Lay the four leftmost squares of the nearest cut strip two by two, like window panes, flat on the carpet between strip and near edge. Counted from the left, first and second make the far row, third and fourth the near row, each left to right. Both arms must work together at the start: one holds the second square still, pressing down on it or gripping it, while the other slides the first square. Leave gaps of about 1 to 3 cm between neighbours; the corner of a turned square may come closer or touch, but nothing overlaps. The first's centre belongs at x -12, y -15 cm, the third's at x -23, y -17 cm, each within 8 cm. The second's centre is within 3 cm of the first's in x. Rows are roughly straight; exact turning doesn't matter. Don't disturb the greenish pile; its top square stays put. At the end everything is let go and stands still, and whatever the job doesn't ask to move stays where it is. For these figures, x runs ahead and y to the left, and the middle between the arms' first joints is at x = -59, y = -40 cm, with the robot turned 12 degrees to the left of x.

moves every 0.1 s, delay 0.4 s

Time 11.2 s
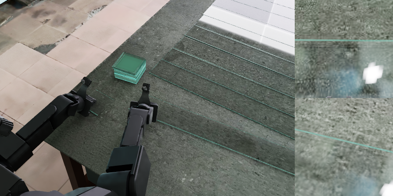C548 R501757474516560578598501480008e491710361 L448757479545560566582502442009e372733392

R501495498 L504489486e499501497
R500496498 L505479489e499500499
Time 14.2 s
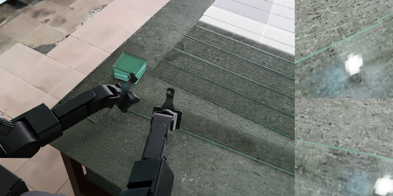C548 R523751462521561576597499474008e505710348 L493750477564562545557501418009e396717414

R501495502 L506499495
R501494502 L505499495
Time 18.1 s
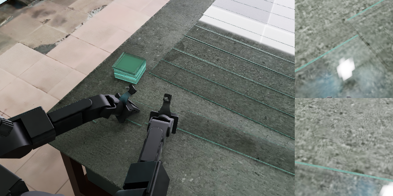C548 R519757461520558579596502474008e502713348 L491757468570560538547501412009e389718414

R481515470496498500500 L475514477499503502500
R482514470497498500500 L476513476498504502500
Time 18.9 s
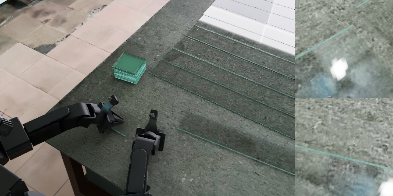C548 R507757442520559578597501474008e498724328 L476757455574560530536502407009e370725408

R480511466497499499500e488510470 L492501491498500503500
R481512470497498499500e488509472 L494500492
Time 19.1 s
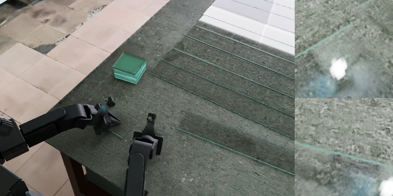C548 R504757438520560578597502474008e498725323 L474757453575560528534502406009e367725407

R481511471497499501500 L495491493
R482511467496500500500 L497482495
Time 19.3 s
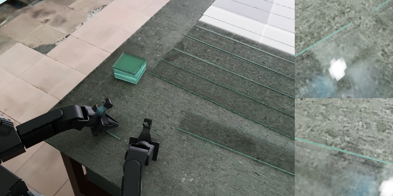C548 R501757433519560577597502474008e497727318 L472757451575561527533502406009e365725407

R484511471497500500500 L499481497
R481511473 L499483498
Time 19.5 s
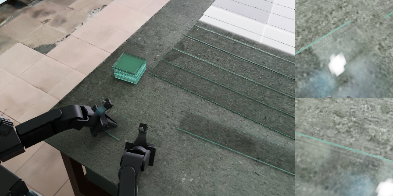C548 R498757428519560578597500476008e495728313 L471757450573563527533502406009e365725407

R476511471497499499500 L499484499
R476511475497498500500 L499486500
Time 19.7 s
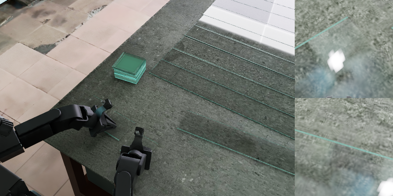C548 R494757423519560578597501476008e493729309 L471755449572564526532501405009e364725407

R473511478497498500500 L499492500
R469511477496498499500 L499495500
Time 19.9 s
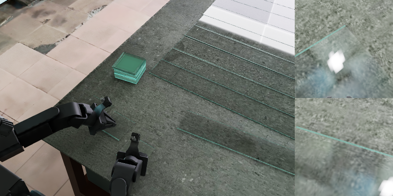C548 R492757419519560577597501475008e491730304 L471752449573564526532501405009e364725407

R469511480497498501500 L499496500
R472511485497498502500 L499496500
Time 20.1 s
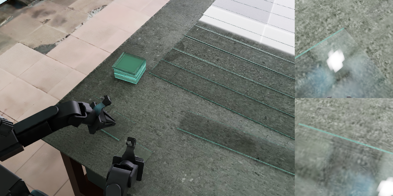C548 R488757414520560578597501475008e489731301 L471750449573564525532501405009e364725407

R475511486497498501500 L499496500
R478506489497498501500 L499496500
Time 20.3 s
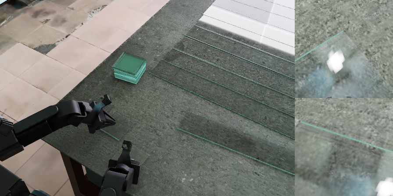C548 R485757411521560577597500474008e487732298 L471750449573564525532501405009e364725407

R484501493497498501500 L499498499
R489490498
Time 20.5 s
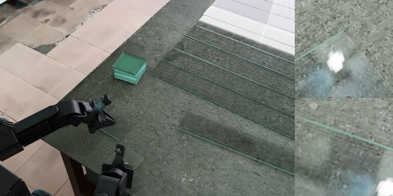C548 R481757408520560577597500475008e485732295 L471750449573564525532501405009e364725407

R491480499
R501478506501500500500e498501507
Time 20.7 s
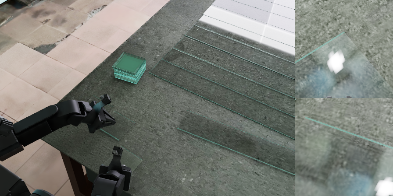C548 R479757406520560577597499475008e484732294 L471749449573563526532501405009e364725407

R511480513e502501511
R524486520502503499500
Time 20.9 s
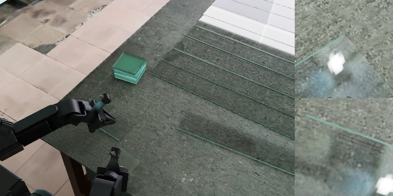C548 R478757405519563575597499476008e484732293 L471748449573563526533501405009e364725407

R530489523503504499500
R528496521501504500500
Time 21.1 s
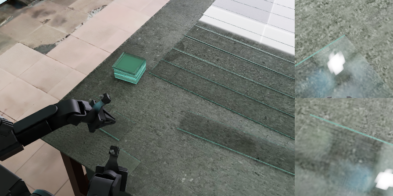C548 R477754404519564574597500476008e484732293 L471748449573563526533501405009e364725407

R529503520499504500500
R530503521500503501500
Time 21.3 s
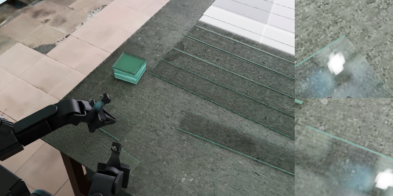C548 R480751406520564575597499475008e485732295 L471748449573563526533501405009e364725407

R530504521500503500500
R531505519499504499500
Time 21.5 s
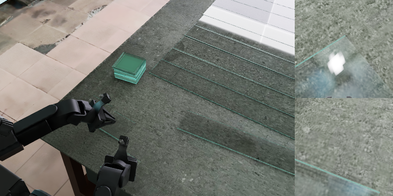C548 R486748410522562576596499473008e487732299 L471748449573563526533501405009e363725407

R532506519499504500500
R531505519499504500500
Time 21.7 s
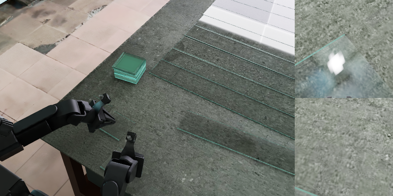C548 R492748414523562575596500471008e490731302 L471748449573563526533501405009e363725406

R532505520499504500500 L501500492
R531505521500503501500 L501501484500499499500
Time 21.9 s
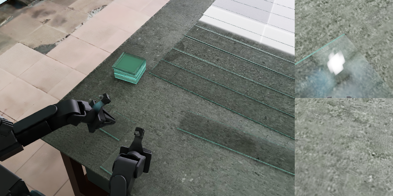C548 R498747417525561575595500469008e492730305 L471748449573563526533501405009e363725406

R530506520499503500500 L503501478e501510481
R529506519499504500500 L506500469500499499500
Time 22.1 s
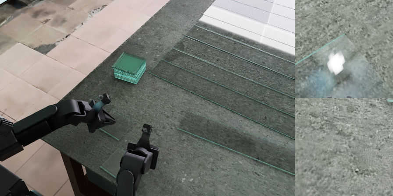C548 R504748421527561574594499467008e495729309 L471748449573563526533501405009e363725406

R528506519499504501500 L509497463500497498500
R528506520499503501500 L515494452499499497500
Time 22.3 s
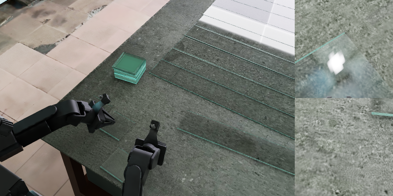C548 R510748425528561574594500465008e497727312 L470748448573563527534501406009e363726405

R516505514 L514494464499501497500
R517506513499503501500 L513494467500501497500
